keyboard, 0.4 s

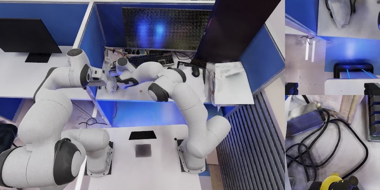R -189 1054 796, -16 94 32, 97 10 21, 27. L -312 787 497, 0 100 -5, 100 0 2, 78. Camera 1115, -1 87 49, 100 1 0

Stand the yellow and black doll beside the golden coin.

R> d30 f1 s44 e3 x4
